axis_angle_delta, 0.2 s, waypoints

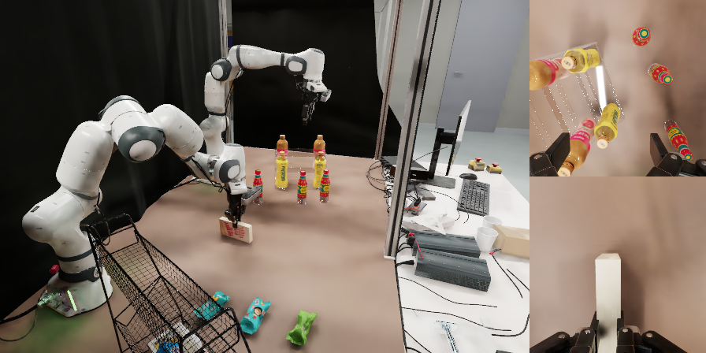R 351 -55 75, 0 0 -100, -24 -97 0, 19. L 547 465 408, -10 7 -99, -7 -100 -6, 84. Camera 810 -1182 805, -26 88 -39, 96 28 0

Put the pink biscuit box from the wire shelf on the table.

right position: 0.0 0.1 -0.9; rotation: 0.30 0.91 0.30 0.2; gripper: 0.0
left position: -3.9 3.3 -1.9; rotation: -0.16 -0.34 0.93 5.2; gripper: 6.0
